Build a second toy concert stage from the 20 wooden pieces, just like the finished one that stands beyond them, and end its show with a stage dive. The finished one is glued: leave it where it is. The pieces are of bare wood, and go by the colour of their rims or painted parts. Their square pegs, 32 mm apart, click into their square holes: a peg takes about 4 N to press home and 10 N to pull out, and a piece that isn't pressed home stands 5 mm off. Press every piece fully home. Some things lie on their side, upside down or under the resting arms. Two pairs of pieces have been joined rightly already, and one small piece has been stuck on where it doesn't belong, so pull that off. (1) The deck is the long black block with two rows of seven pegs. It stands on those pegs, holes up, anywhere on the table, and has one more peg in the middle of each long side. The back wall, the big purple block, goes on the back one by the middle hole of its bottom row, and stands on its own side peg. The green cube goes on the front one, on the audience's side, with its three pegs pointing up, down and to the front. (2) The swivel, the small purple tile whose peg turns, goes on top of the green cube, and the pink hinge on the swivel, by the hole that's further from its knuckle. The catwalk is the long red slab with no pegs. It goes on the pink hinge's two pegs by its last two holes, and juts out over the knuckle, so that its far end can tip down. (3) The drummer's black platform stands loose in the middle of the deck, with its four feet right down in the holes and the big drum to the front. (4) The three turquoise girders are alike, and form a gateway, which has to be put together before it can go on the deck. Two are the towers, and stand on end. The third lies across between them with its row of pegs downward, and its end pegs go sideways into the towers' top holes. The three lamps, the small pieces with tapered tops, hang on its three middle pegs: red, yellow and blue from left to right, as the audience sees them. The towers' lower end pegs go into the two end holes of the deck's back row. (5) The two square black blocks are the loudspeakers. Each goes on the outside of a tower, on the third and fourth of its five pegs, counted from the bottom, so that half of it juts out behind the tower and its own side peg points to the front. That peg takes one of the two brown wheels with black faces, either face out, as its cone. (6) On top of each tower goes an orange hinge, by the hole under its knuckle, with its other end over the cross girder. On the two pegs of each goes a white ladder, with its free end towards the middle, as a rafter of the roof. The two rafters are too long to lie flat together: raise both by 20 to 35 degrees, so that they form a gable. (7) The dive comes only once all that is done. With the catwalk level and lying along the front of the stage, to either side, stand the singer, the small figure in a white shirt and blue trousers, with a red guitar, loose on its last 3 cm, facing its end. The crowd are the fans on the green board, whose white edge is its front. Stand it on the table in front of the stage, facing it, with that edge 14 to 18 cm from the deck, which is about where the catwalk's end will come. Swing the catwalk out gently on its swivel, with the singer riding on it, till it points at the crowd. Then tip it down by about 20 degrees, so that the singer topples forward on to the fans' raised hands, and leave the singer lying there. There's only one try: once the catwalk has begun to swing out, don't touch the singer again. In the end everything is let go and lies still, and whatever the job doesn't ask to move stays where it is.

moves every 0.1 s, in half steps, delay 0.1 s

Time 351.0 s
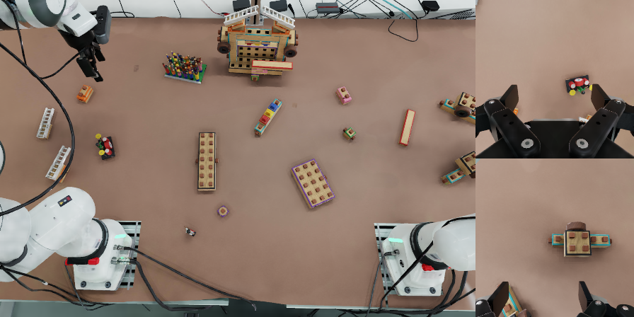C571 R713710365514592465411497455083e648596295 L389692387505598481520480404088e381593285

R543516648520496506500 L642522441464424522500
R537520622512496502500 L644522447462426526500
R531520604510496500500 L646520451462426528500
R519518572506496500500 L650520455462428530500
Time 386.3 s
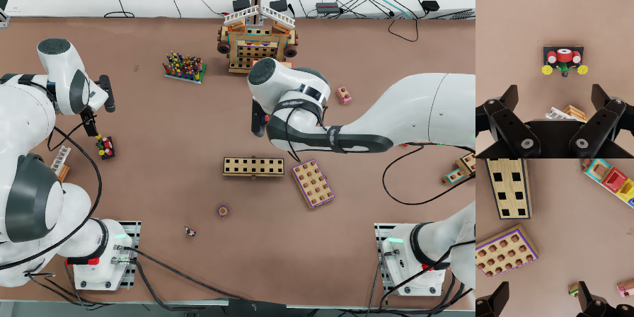C571 R547715348537593499504499600082e610600287 L368728357479597489535497406088e405594270

R680486541500494524500 L520586490
R676484541500494524500 L516572508
R670482541500496524500 L520544520500504492500
R664482543500496522500 L528524526500502488500
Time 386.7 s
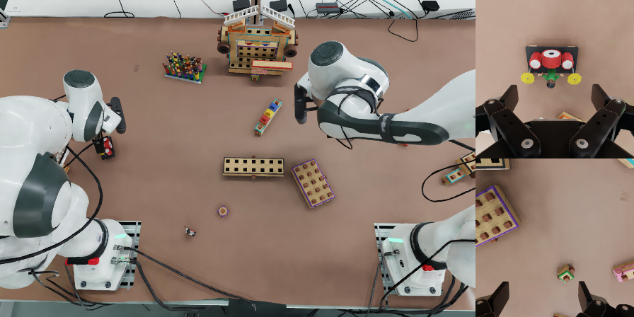C571 R574715357527596499504500600082e626593280 L367741350471595491534502406088e406595273

R644484539500496520500 L530506530502504490500
R624484535500496516500 L530496532502504494500
R594486527502496514500 L528492534502506496500
R572486521502496510500 L526490534502506498500
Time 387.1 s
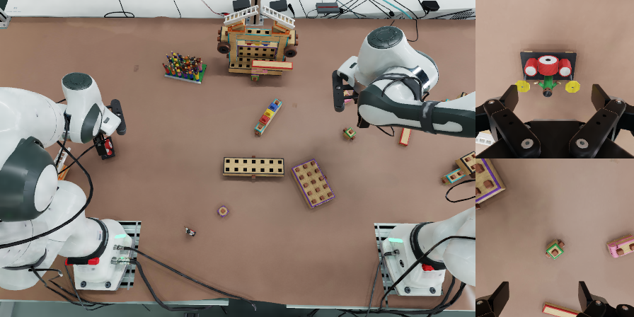C571 R596714364520598498504501600082e637590275 L368744350475596490535500406088e401594278

R542488510502494508500 L524492528
R522488504502494506500 L518496518
R510488502502494506500 L510498506
R506488500502496504500 L504500498
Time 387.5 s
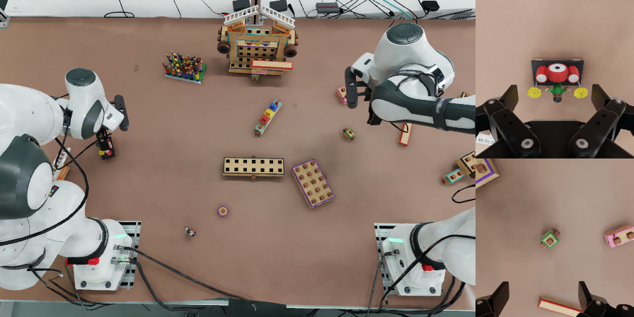C571 R602714366518598499503501600082e640590273 L371743354476597492533501406088e399594278

R506486500 L498500496
R506486500 L496498496
R506486500 L494498498
R506490500 L494498498
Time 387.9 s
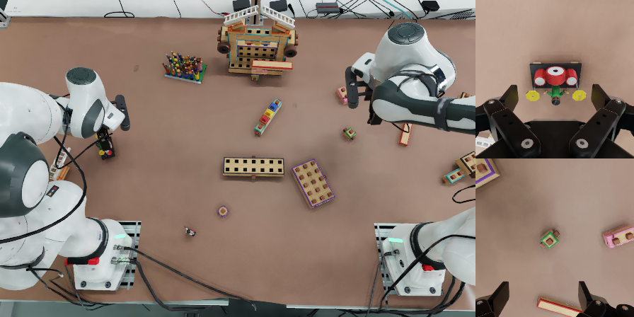C571 R603713366517599499502500600082e641590272 L372743354476597491533500406088e398593279

R504494498 L496498500
hold
hold
R496504502
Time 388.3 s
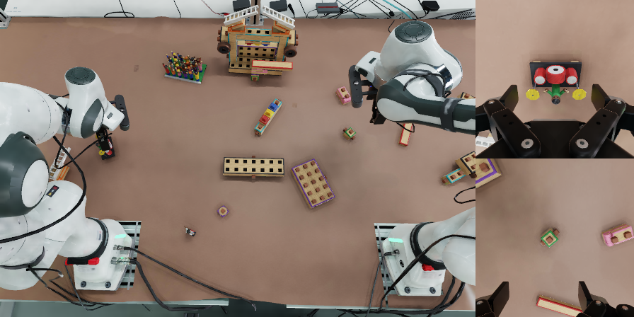C571 R604712366516599500502500600082e642590271 L371743354476597491533500406088e398593279

R496504502
R496502502
R496502502
R498502502
R498502502
R500502504
R500502504
R500502504 L492516498
R500502504 L488532496
R500502504 L486556494
R500502504 L492574496502498492500
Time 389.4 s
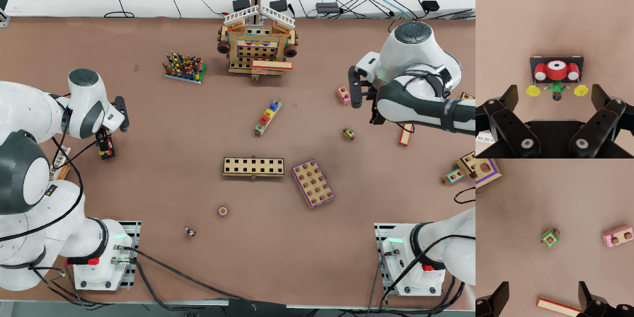C571 R603712365516599500502500600082e642590271 L369744353471595491532501405088e397594281

R498502504 L500576498504498488500
R498502504 L500574500504498488500e515526574
R498502504 L500562498504498490500e524526562
R498502504 L492552496
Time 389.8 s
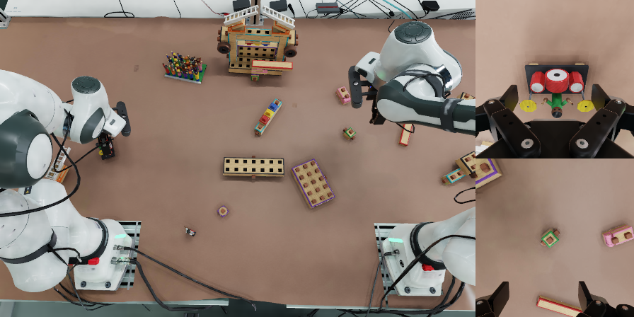C571 R603712365516599500502500600082e642590271 L368754352475596491534499406088e396596290

R498502504 L490534498
L494522500
L498514502
L500508504
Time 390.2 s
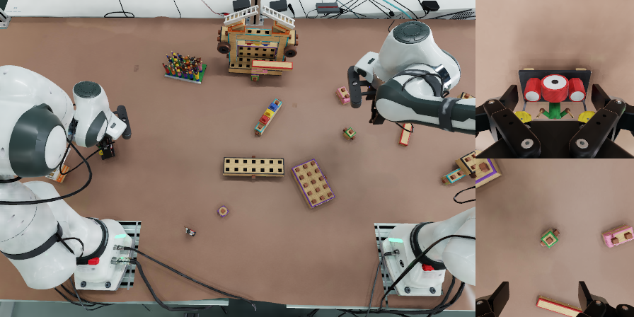C571 R603712366516599500501500600082e642590272 L367757352474596490534499406088e399598295

L500506506
L500506502
L498506498
L500504498
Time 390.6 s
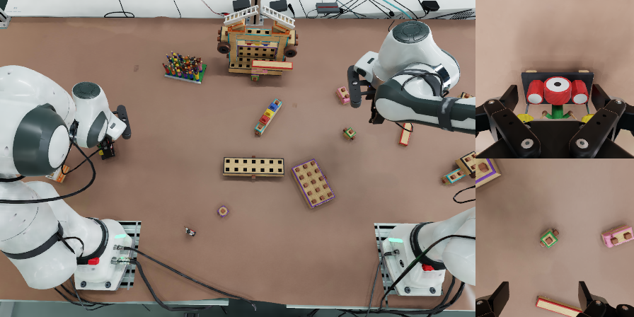C571 R603712366516599500501500600082e641590272 L367758352476597492534500406088e399599295

hold
hold
hold
L500500500500500500460
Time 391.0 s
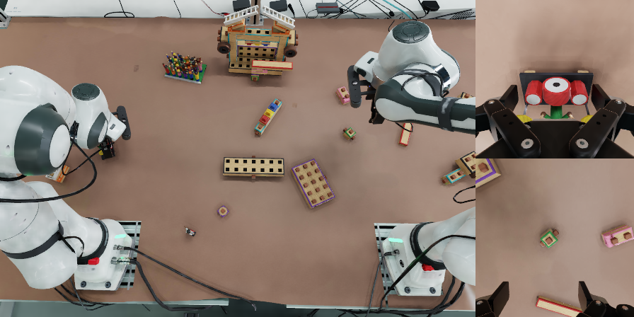C571 R603712366516599500502500600082e641590272 L367758352476597492533500406088e400599295

L500500500500500500460
L500500500500500500460
L500500500500500500460
L500500500500500500460
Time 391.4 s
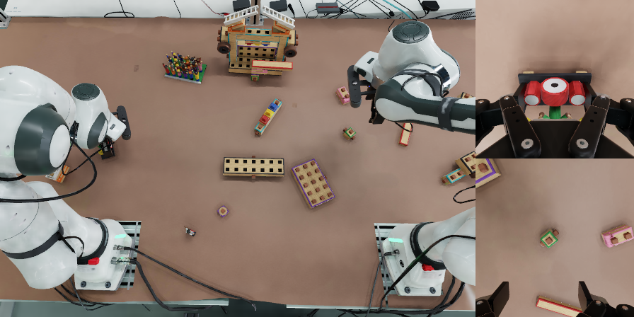C571 R603712366516599500502500600082e641590272 L367758352476597492534500406069e400599295

L500500500500500500460
L500500500500500500460
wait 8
L502468500
L506436500
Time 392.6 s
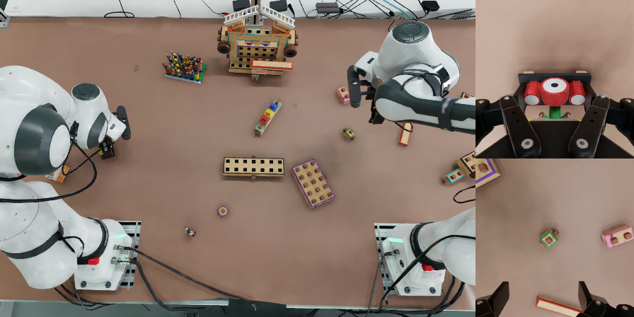C571 R603712366516599500502500600082e641590272 L367758352476597492534501406069e399598294

L532396500500494500490
L570372497498486494490e499462348
L626386509498474490490e503472376
L666396527498464490490e503480410
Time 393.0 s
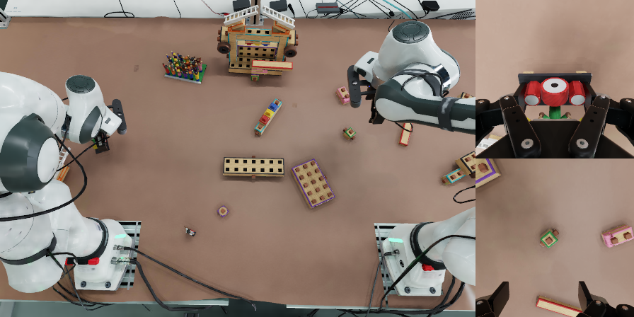C571 R603712366516599500502500600082e641590272 L366748355474596493534503406069e399595285

L706414548500454490490e482486456
L718436556500452492490e434490511
L666460543498464494490
L624480525496468492490
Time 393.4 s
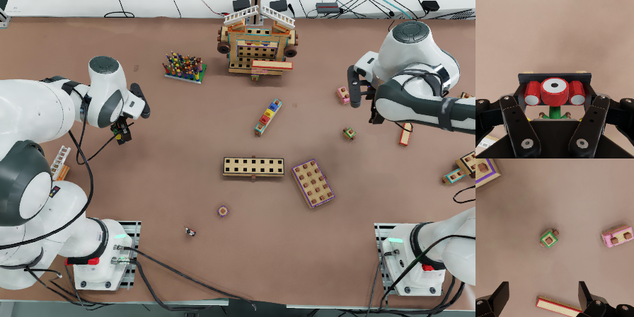C571 R603712366516599500502500600082e641590272 L392739361476597492549505413069e399594279

L578492513494470488490e488504530
L596494511496464490490
L626492505496458496490
L652490501498454502490
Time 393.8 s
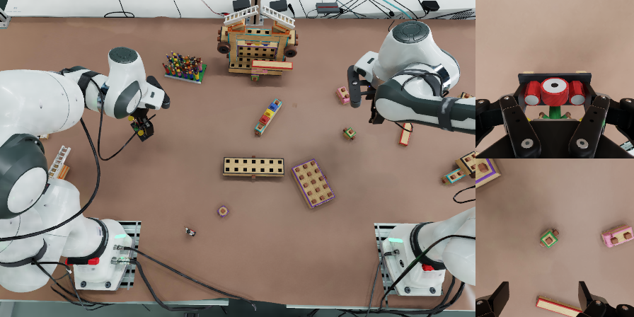C571 R603712366516599500502500600082e641590272 L413738363488599488563498422069e401595282

L660492497498452510490
L658494497498450514490
L656494493496450514490
L656494493496448512490
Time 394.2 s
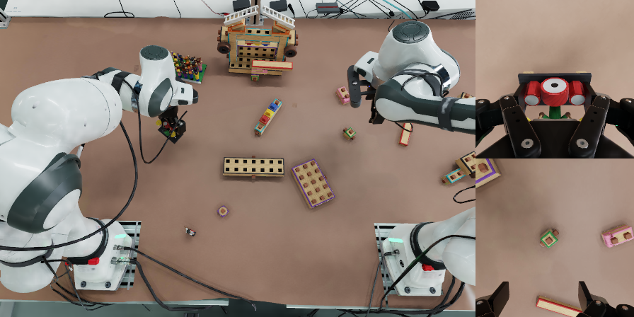C571 R603712366516599500502500600082e641590272 L436738360491598485577497437069e412599281

L656492487496448510490e602556477
L658488483496448508490e592556475
L660486475496450508490
L662484469496452508490
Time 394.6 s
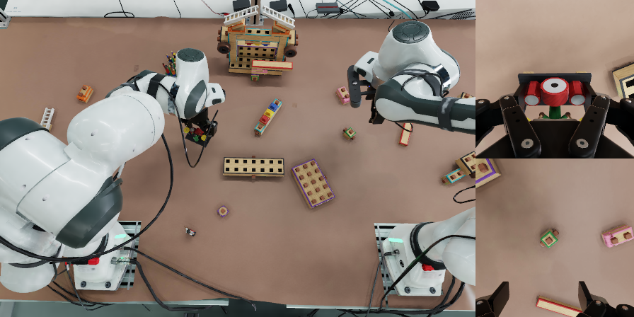C571 R603712366516599500502500600082e641590272 L461739356495598480591497458069e425606278

L662484453496454508490
L656484443496456508490
L649482429496460508490
L641480419496462508490
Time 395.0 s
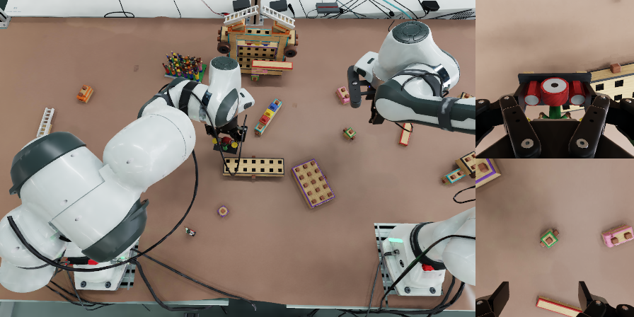C571 R603712366516599500502500600082e641590272 L486740347498597478598497479069e434612273

L623486425496468506490e540536458
L605494435496472506490e538538462
L568514465498480506490
L540530488498484506490
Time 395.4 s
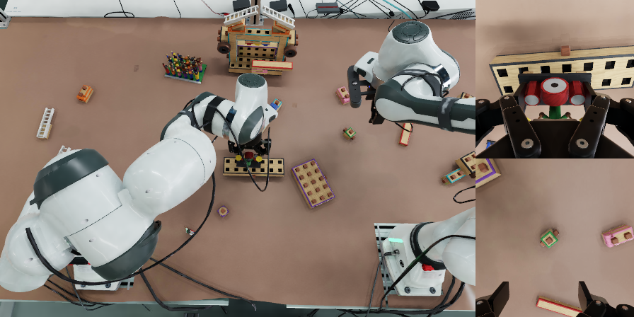C571 R603712366516599500502500600082e641590272 L505741334501597475600497493069e439617268

L518520504498490506490
L510504512500492506490
L512484514500492504490
L512476512500494502490
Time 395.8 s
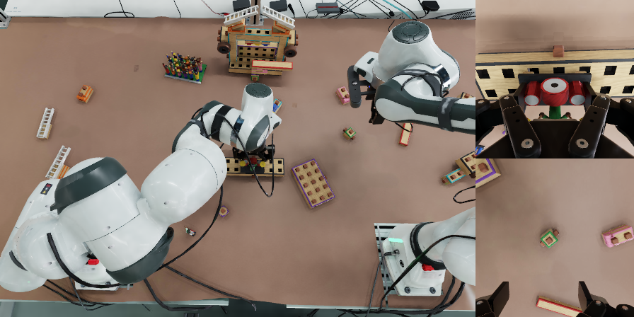C571 R603712366516599500502500600082e641590272 L507747332500597475600499495069e443621267

L512476510500494502490
L512476508498494502490
L508478506
L502484504
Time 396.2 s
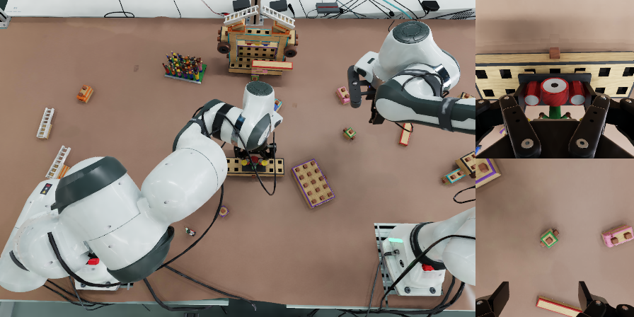C571 R603712366516599500502500600082e642590272 L509746333500597475600499497069e443621267

L496490504
L494496502
L494500500
L494500500
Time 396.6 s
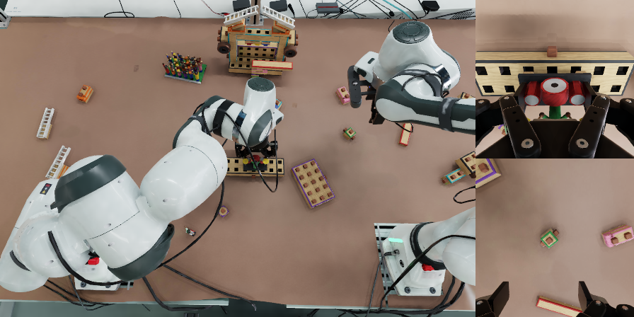C571 R603712366516599500502500600082e642590272 L509744333501597474600499499069e443621268

L494502500
L496500502
L496500502
hold
hold
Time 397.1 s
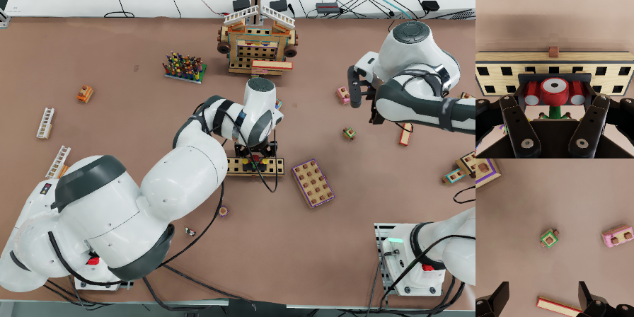C571 R603712366516599500502500600082e642590272 L509744333500597474600500498069e443621268

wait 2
L500506498
L500512498
L498518498
L500524496
L502522496
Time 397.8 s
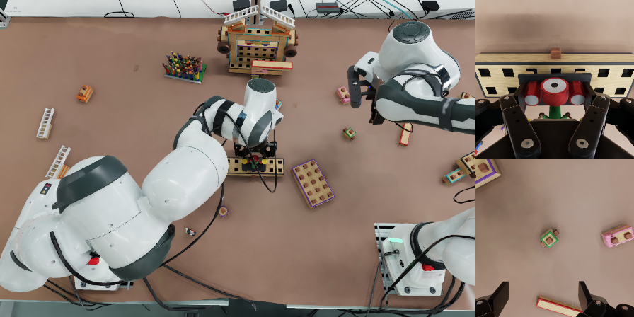C571 R603712366516599500502500600082e642590272 L508745333499597474600501498069e444622267

L504518496
L508514496
L510512496
L510512496
